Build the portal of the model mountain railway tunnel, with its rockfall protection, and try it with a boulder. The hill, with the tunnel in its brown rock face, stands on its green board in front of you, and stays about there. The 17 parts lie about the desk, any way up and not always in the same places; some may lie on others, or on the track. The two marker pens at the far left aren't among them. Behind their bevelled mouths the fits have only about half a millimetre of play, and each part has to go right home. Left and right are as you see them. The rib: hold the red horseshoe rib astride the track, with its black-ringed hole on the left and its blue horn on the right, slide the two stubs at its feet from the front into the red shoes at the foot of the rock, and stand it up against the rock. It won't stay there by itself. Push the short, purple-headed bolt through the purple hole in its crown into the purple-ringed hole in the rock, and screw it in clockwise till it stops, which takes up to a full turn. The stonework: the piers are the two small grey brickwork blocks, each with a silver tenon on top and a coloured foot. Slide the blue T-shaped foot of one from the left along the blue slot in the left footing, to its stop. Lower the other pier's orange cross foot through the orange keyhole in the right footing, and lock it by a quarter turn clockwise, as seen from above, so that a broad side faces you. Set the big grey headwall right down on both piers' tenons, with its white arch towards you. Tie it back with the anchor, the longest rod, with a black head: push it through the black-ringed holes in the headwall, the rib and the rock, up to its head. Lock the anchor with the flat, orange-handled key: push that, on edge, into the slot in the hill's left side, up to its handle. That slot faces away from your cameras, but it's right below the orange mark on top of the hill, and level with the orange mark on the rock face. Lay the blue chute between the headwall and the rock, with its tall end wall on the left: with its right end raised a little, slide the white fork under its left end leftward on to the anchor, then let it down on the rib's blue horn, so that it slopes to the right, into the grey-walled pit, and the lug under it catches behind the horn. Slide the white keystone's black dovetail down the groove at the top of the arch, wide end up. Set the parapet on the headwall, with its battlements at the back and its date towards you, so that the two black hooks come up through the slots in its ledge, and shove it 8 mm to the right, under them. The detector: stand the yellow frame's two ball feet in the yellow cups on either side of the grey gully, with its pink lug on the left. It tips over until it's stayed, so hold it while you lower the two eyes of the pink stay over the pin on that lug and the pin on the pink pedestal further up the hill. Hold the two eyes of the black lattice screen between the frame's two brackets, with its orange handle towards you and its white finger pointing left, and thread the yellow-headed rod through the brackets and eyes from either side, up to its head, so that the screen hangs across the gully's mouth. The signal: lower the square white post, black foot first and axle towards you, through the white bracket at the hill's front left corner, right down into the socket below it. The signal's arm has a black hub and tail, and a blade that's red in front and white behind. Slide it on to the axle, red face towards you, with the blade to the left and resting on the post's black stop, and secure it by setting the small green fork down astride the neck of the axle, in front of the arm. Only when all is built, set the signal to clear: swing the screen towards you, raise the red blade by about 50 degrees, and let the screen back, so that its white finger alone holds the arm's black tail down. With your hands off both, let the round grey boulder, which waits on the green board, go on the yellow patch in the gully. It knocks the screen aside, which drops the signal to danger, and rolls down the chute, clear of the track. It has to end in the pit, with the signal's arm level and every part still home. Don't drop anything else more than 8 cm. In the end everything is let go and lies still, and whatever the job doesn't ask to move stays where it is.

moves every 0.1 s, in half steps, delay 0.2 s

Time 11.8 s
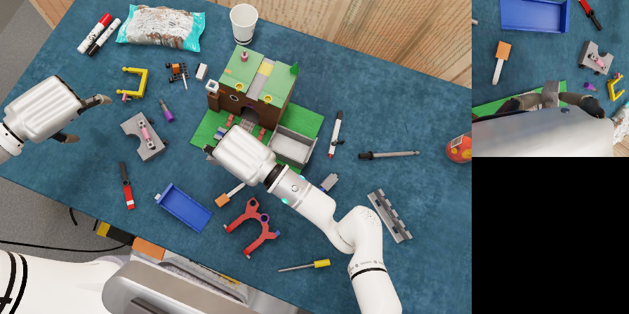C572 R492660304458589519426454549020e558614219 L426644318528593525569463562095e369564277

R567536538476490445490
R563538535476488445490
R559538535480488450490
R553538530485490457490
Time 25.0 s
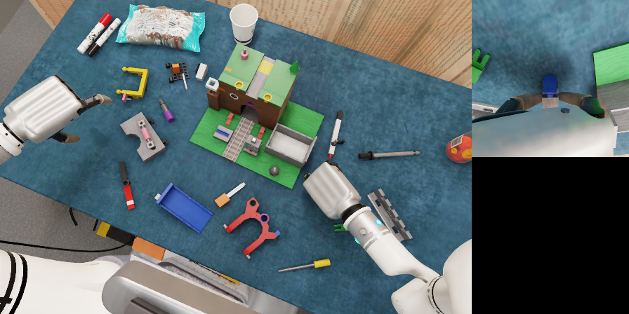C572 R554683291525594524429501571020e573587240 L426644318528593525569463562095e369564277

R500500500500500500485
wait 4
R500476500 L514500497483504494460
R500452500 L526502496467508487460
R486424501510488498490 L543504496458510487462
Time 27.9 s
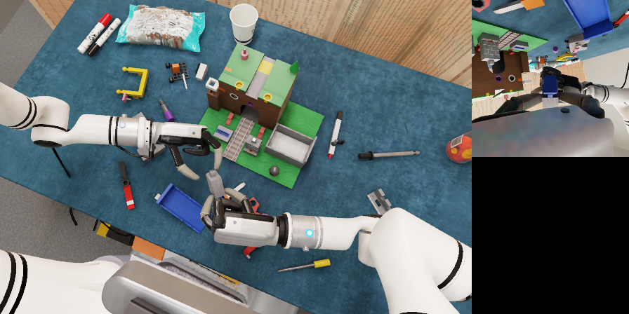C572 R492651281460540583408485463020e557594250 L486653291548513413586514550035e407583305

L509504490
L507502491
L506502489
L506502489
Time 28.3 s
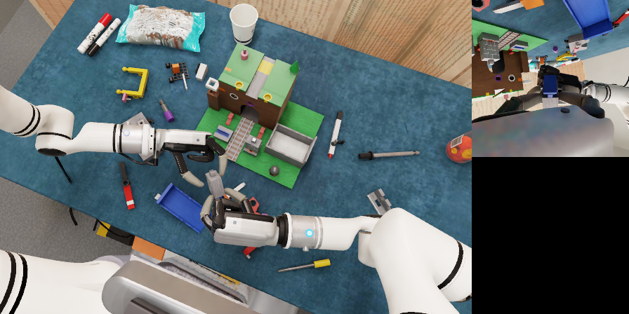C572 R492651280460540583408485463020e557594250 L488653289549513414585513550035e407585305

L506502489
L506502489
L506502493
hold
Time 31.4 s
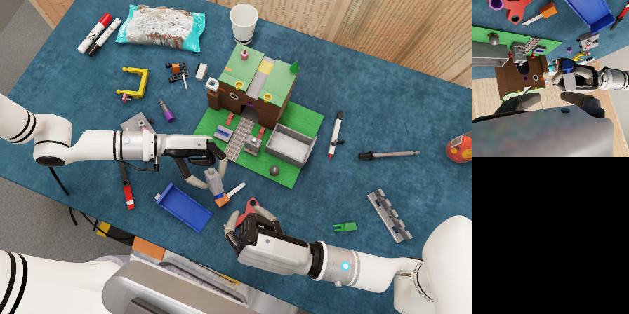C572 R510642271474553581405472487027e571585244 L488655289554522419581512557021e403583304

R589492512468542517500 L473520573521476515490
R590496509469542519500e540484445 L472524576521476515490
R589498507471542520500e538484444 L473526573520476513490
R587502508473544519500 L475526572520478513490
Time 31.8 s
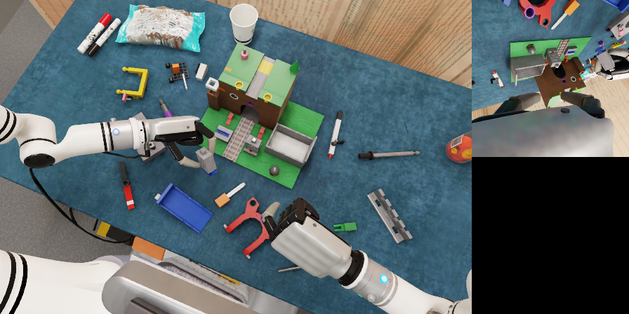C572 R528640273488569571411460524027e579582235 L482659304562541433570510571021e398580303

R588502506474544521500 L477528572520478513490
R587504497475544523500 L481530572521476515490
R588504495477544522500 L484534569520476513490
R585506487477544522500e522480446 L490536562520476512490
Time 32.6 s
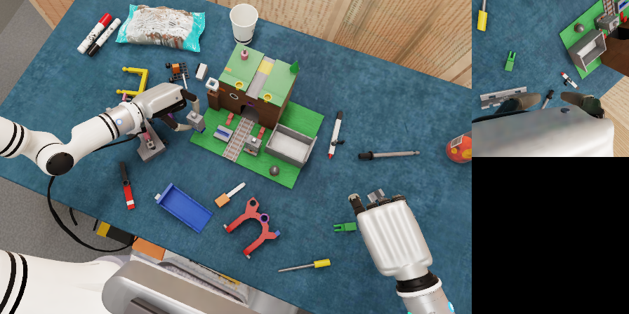C572 R562643269496589545461458582027e588575216 L475674332564572474543494590021e396590298

R565504468487536516500 L530532501508488503490
R535502480493520509500 L520518496504494500490
R512500493499506503500 L507504497
hold
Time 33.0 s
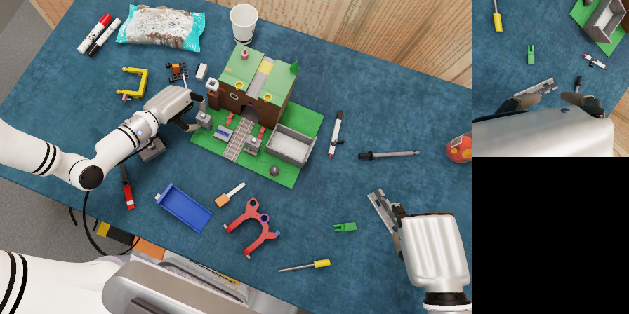C572 R574644264495593537486463592027e590572210 L479681333563576484536490593021e401599295

hold
hold
hold
R491510514495508515469
R482522525492514529469
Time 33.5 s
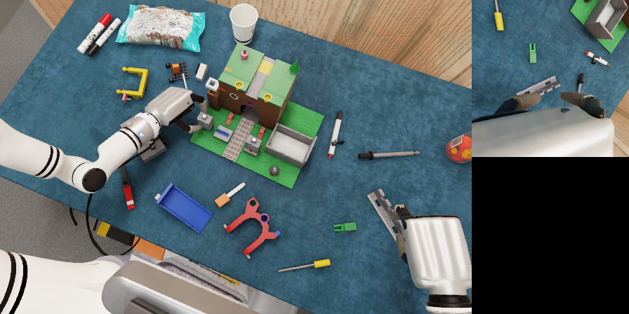C572 R574644263495593537487462592027e590573210 L479681333563576484535489593021e401600294

R468540545489518537493
R458554558487520542500
R449560568486520546500
R452564569484522547500
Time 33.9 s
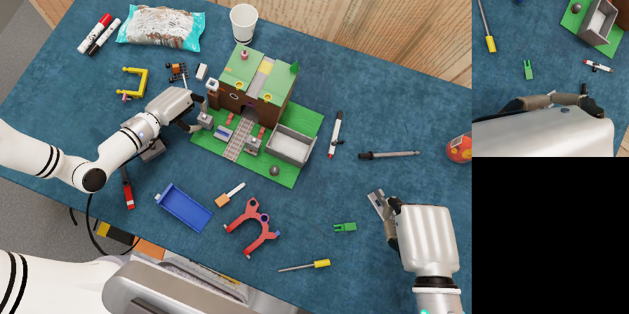C572 R568651272475591533507468595000e588576214 L479681333563576485535489593021e401600294

R450564569484522547500
R448566570486520546500
R448566570486520545500
R450566569486522545500
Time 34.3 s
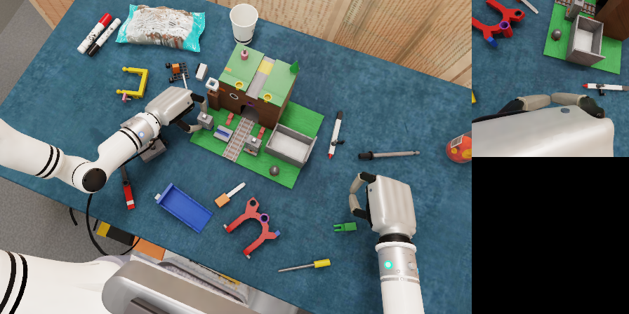C572 R558664286449580530531485594000e584584223 L479681333563576485535489593021e401600294

R452562569486522546500
R454560563486520546500
R465546548488518539500
R475534534487516533500
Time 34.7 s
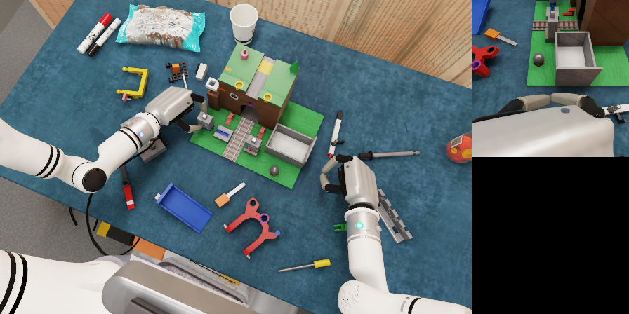C572 R548677300429562533547507588000e578591229 L479681333563576485535489593021e401600294

R488516518492508518500
R496504506
hold
hold
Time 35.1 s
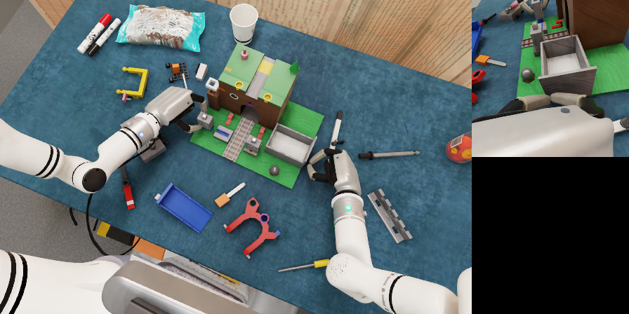C572 R544681304422553534550519584000e574594232 L479681333563576485535489593021e401600294

hold
R495500504
R490500506
R485500506
R491500504
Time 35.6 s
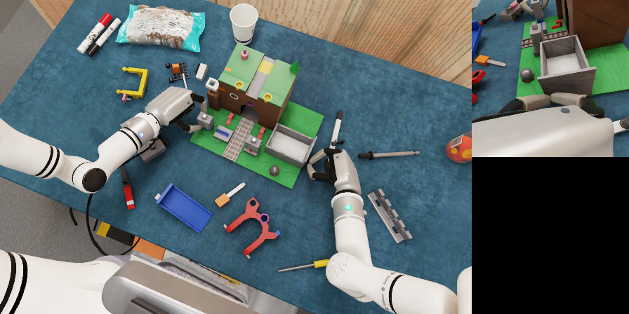C572 R543681305422553534550519584000e574594232 L479681333563576485535489593021e401600294

R496500501
hold
hold
hold
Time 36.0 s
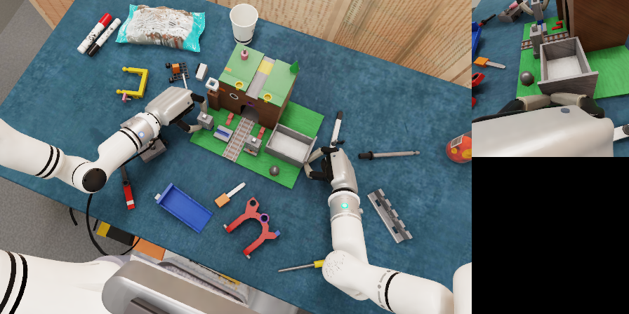C572 R543681305422553534550519584000e574595233 L479681333563576485535489593021e402600294

L507504495498502501490
L512506491
L510506492
L509504494
L512502497
L514500497
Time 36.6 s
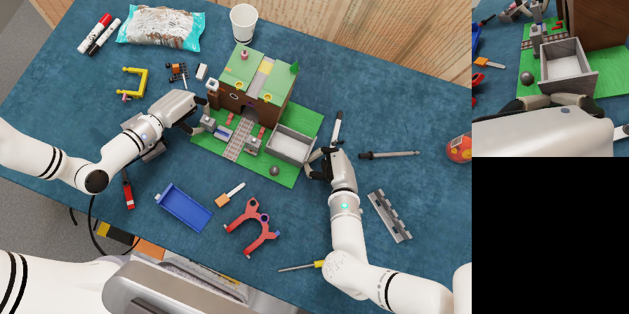C572 R543681305422553534550519584000e574595233 L481682332563576483536490593021e403601294

L513500495
L509500496
L506500498
hold
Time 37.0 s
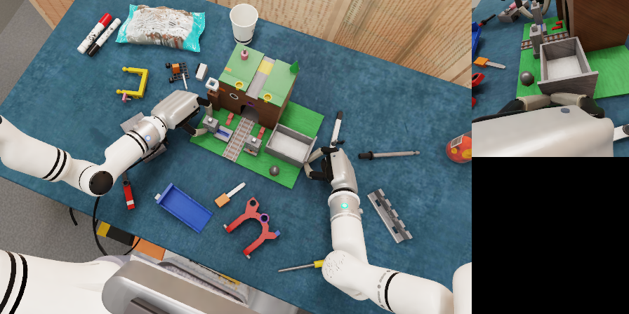C572 R543681305423553534550519584000e574595233 L483682331563576484536490593021e403601294

hold
L507500495
L512500493
L510500494
L510500494
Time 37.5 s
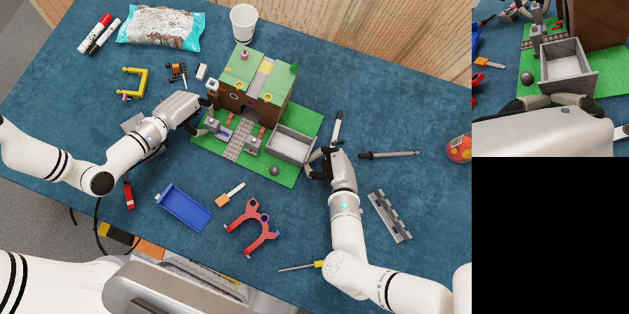C572 R543681305423553534550519584000e574595233 L484682331563576484536490593021e404602294

L512500493
L512500493
L507500495
L503500497
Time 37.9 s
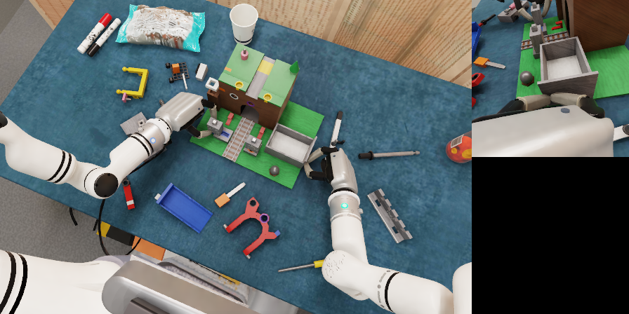C572 R543681305423553534550519584000e574595233 L485682330563576484536490593021e405602294

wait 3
L509500494
L512500493
L514500492
L512500493
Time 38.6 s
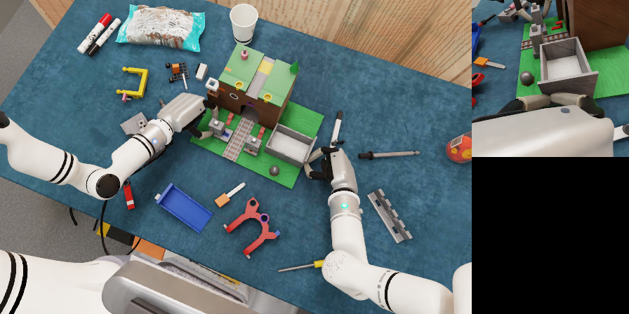C572 R543681305423553534550519584000e574595233 L487682329563576484536490593021e406603294

L514500492
L514500492
L509500494
hold
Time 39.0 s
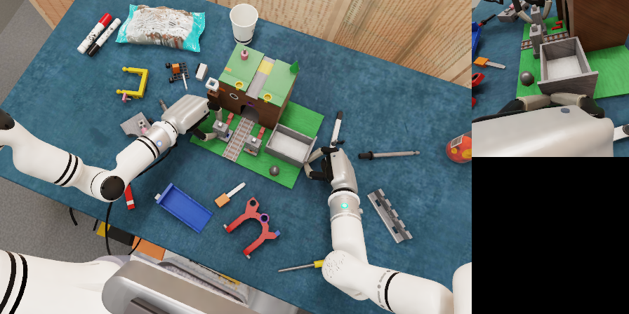C572 R543681305423553534550519584000e574595233 L489682328563576484536490593021e407604293

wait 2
L502500499500502500519
L502500499500502500519
L502500499500502500514
L495502504501500502505
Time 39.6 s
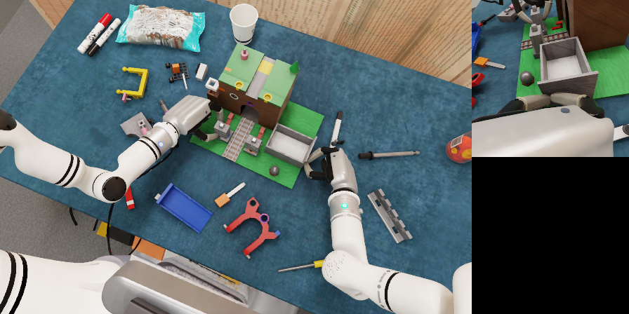C572 R543681305423553534550519584000e574595233 L490682327563576483537490592026e407604293

L495502504
L495500504
L497500503
R519500488 L487486505
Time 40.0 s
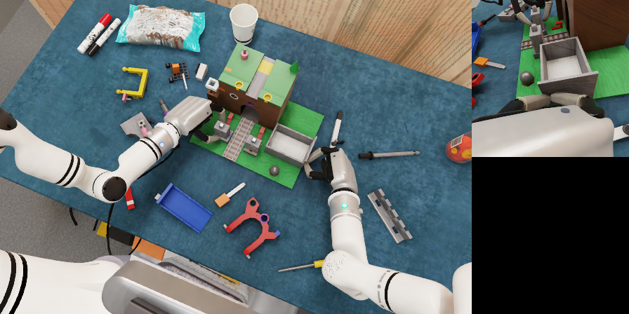C572 R543681305423553534550519584000e574594232 L490682327563576483537490592027e407603294

R539500478 L477472507
R538502450497482486500 L466464512503498501500
R526502429495466476500 L462462513505498502500
R498496425495458472500 L447454508514500507500
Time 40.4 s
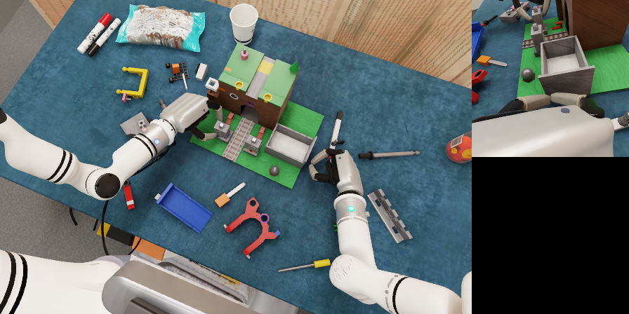C572 R547680301422555531547517587000e576592230 L487677328562576483538490592027e403599295

R479492426496454469500 L431446506522504511500
R463484435499452470500 L421442501525504514500
R461482440501454470500 L413442498528506517500
R455482442501454471500 L412446490530506516500
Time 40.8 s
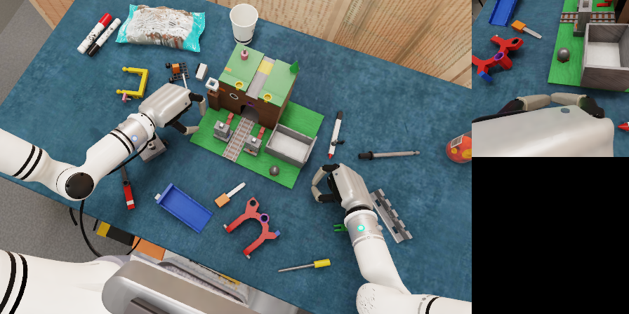C572 R543678287431572505519512597000e581584230 L474667328556582492541481589027e394592295

R452482444503454471500 L407450488531508518500
R452482446508456471500 L409452483526510517500
R451482447509456473500 L407452483527510519500
R450486449509456473500 L408456481527510519500
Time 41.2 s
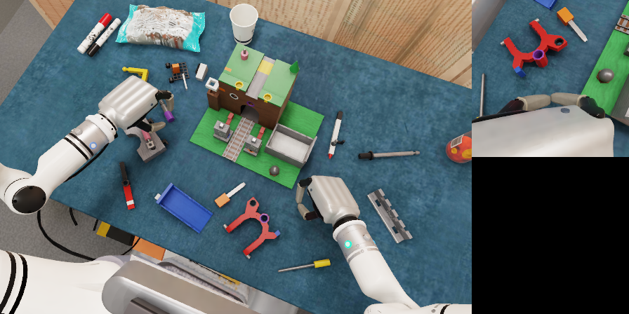C572 R533674277450586487487507599000e581579234 L456657326545589506550469581027e384582292

R449488454511456474500 L409456478525512518500
R449498454514456475500 L411460477522514517500
R447508452516456474500 L411462477520514518500
R454528456513464480500 L429472479517512515500
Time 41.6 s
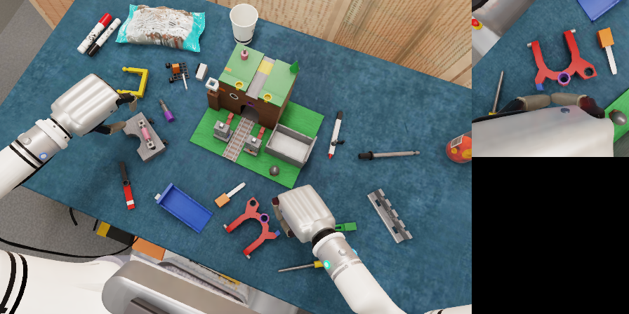C572 R522672267475595483456504590000e579579237 L438648321535592519561463570027e376572287

R461544462512472487500 L444476484514510514500
R485532478507486491500 L472488490507506508500
R498510490 L490494497
R506502500
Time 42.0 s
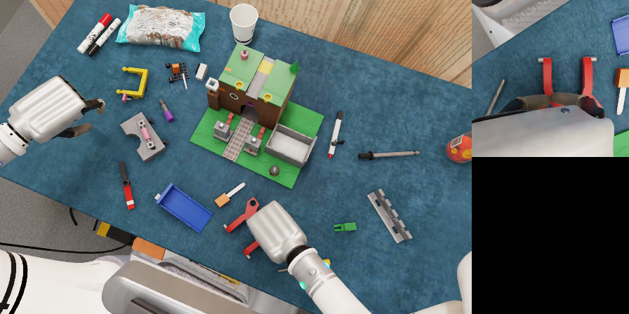C572 R513678260489599488438502578000e575585239 L427644318527593525569463562027e373566283

R507502497
R507502497
R506502498
hold
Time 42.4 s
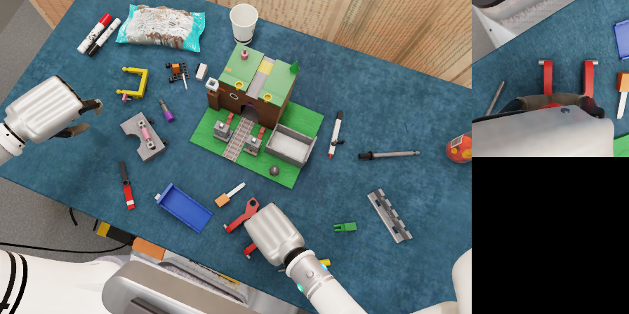C572 R514678260489599489438502579000e575586238 L427644318527593525569463562028e372565283

hold
R502502499500500500527
R500502500500500500527
R500500500500500500516
R500500500500500500505
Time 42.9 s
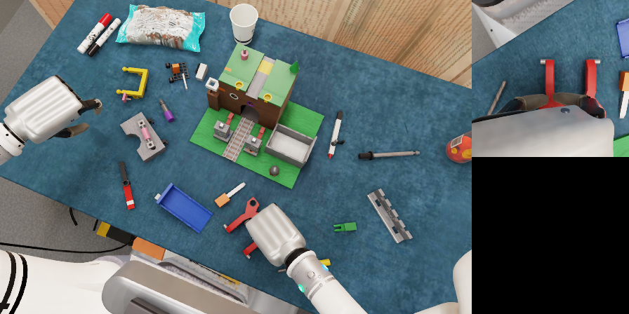C572 R514678260490599488438503579017e575586238 L427644318527593525569463562028e372565283

R498500501
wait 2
R497512499
R497522497
R499524496
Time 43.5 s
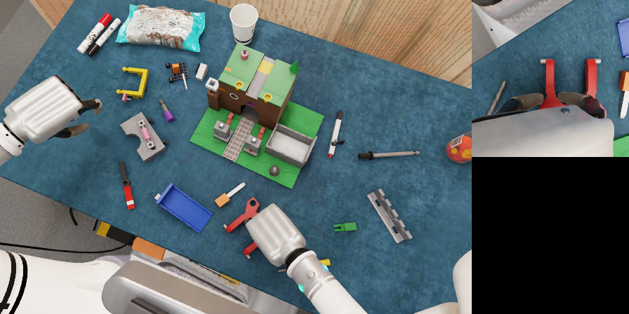C572 R514679260490599488438503579019e575587238 L427644318527593525569463562028e372565283

R499516496
R499514496
R499514496
R499516496
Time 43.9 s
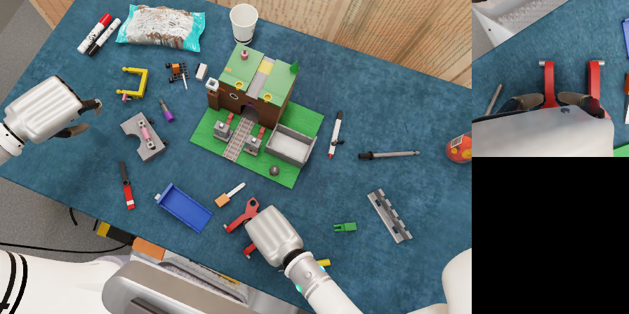C572 R514683260489599489439502579019e574590237 L427644318527593525569463562028e372565283

R499516496
R499516496
R499510496
R499504496
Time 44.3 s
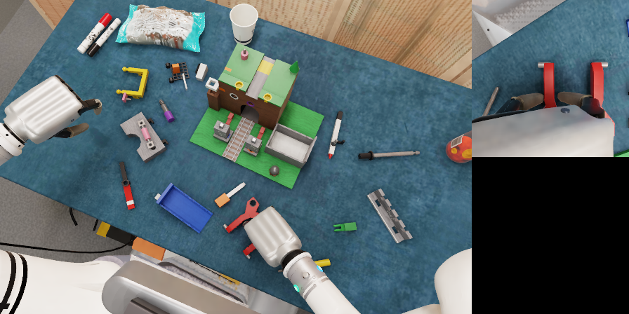C572 R514686260489599489439503579019e573592236 L427644318527593525569463562028e372565283

hold
hold
hold
R500500500500500500477
R500500500500500500477
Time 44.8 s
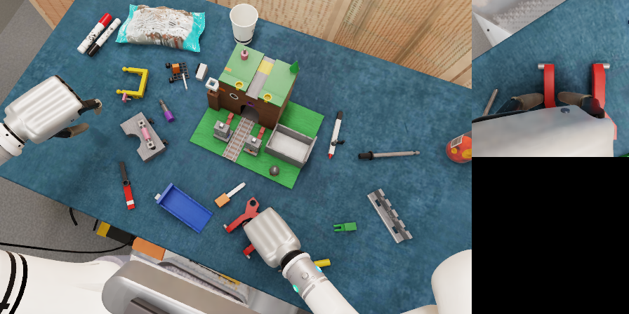C572 R513686259489599488439503579019e572593236 L427644318527593525569463562028e372565283

R500500500500500500492
R500500500500500500492
R500500500500500500492
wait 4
R500488500 L496496532503494501489
R500478500 L488490563505486502489
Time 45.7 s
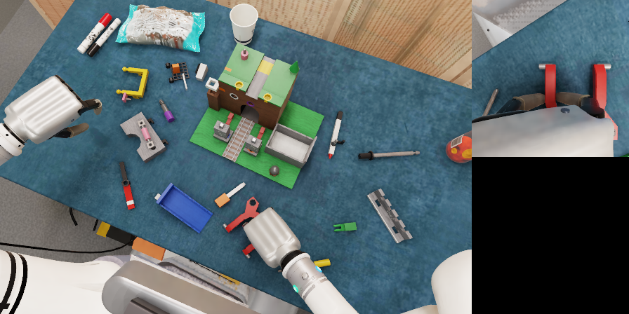C572 R513686259489599488439503579013e573592236 L427644318527593525569463562028e373565283

R501472502 L484478595510478503500
R501470504 L479470610509474501500
R500466506502498499492 L478462617508472499500
R500462506504494499492 L478458617507470497500
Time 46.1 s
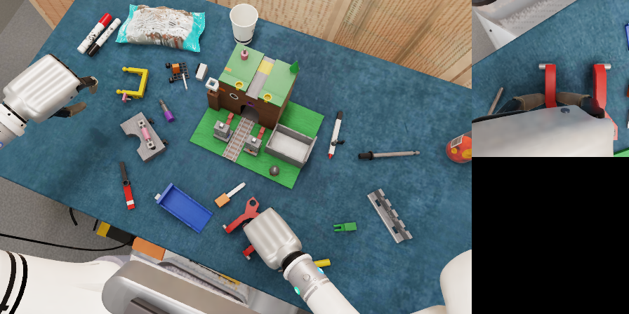C572 R513681259490599488438503579013e574589237 L423640335522592534561460569024e374562286

R503454512507490497492 L481452613506468493500
R501448514509486496492 L483446613503466492500
R504442520513484495492 L486440611501464487500
R505442524513482495492 L489436608499462481500
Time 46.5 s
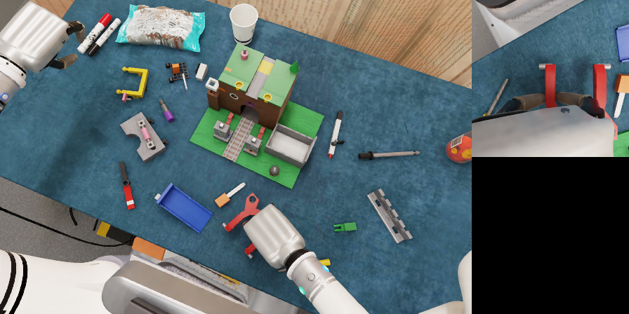C572 R514673261493599492433501574013e576581240 L419630358516589542542455579024e378557290

R505442528513480495492 L504438595491460473500
R506442530515478494492 L517438586487458467500
R506446530516478491492 L541450555478464461500
R508448531516478491492 L558460531475470458500
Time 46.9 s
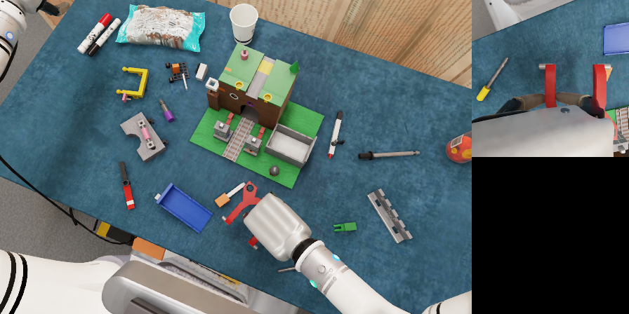C572 R515661266497600501423497564013e576569245 L418617378520588543509455589024e385548294

R507448534514476492492 L580474500468476459500
R508450536516476491492 L593482480467482460500
R508452536518476491492 L608490457465488460500
R510454535516478491492 L608492442464492463500
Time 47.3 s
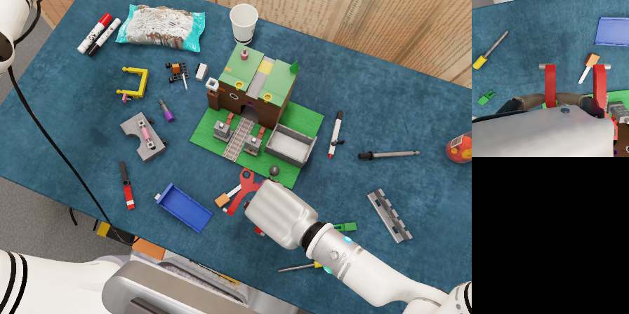C572 R516650273502599512413496550013e573556248 L433612380538588529482476595024e393538297

R509456538516478491492 L607494429466498468500
R509456538516476491492 L603496424467500472500
R508456536517476493492 L598498416469502476500
R508458536519476493492e490464496 L594496411470504478500
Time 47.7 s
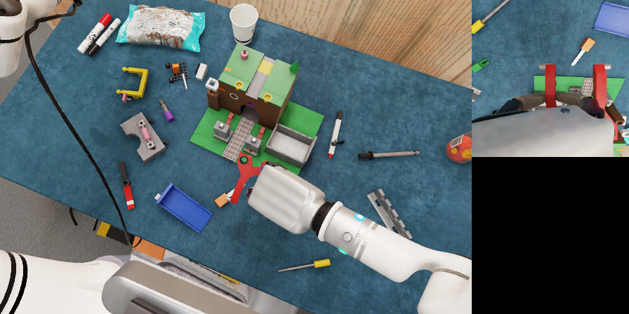C572 R518642280505597523406497535013e570546250 L454611366557582510476505597024e399530296

R508460536516478491492 L588494407470504480500
R507458538516478491492 L586494403471506481500
R504460537519476493492 L580494399471508486500
R505462535517476493492 L578494398471508486500
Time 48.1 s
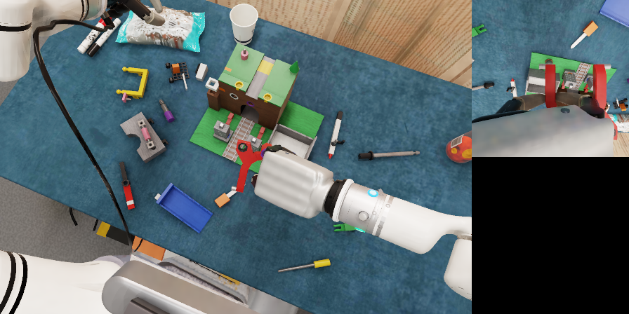C572 R520634287506594534402499519013e567539250 L471610347568573491481529594024e404526295

R506464532517476493492 L572494396473508487500
R506466532519476493492 L568498391474508489500
R504472526514478492492 L566500390475508491500
R503474525514480492492 L564504390475508493500
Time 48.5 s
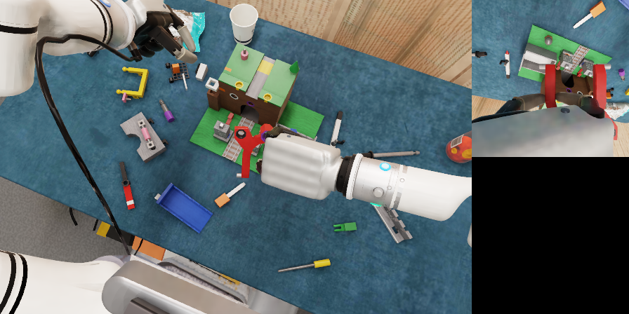C572 R522627294504589546400503502013e565536250 L486609327573564474489548587024e409523295

R502480516513482495492 L554506408481508495500
R500488511509484496492 L543508420485508495500
R497494503504492499492 L525504455492504497500
R496496501 L510502481
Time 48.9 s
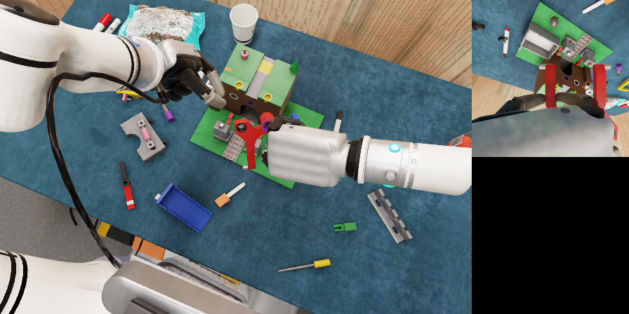C572 R523624297502584554401508490013e563535251 L496610308574556463496560580024e415524297

R496496500
R496496501 L503500497
R496496501 L503500497
R498498501 L503500497
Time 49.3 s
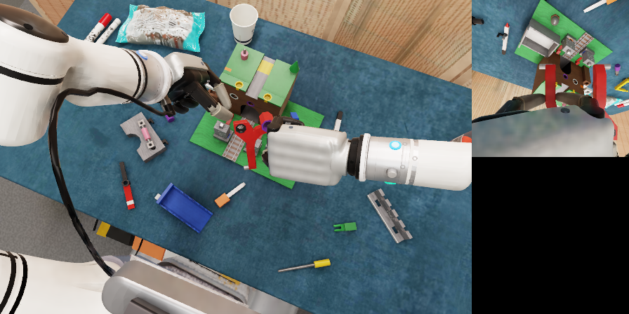C572 R522623297501584554401508489013e563536251 L498610306574555461497560580024e417524298

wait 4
L510508494499498503500
L517514489
L512514491
L509510496
L509508496
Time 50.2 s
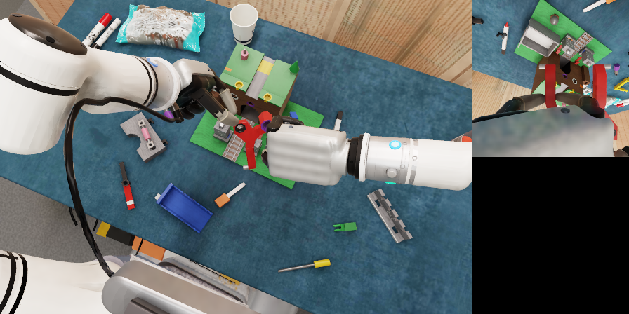C572 R522623297501584554401508489013e563536251 L500612304574555461496561579024e421525299

L510510494
L509510496
L510508498
L510508498
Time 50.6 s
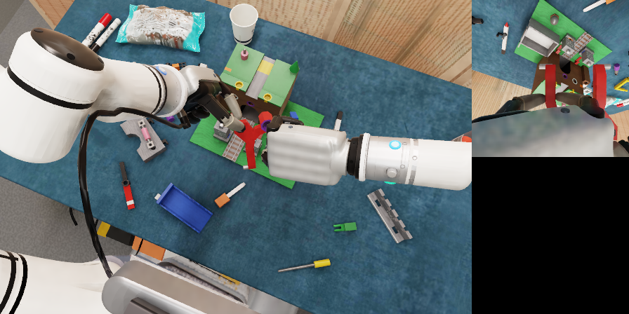C572 R522623297501584554401508489013e563536251 L502614303574555461495561579024e424527300

L507508497
L502504499
hold
hold
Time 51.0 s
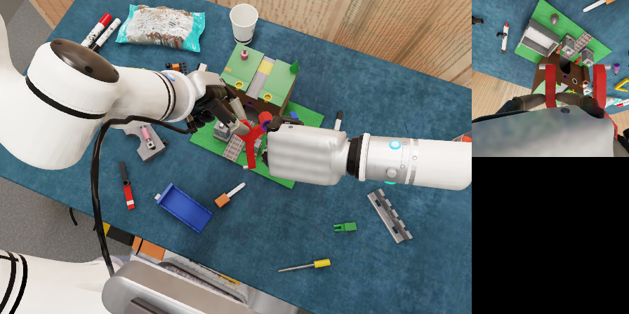C572 R522623297501584554401508489013e563536251 L504615302574555461495561579024e427528301

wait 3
L499500503501498502479
L501500502501498502479
L502500499500500500495
L501502497500500500495
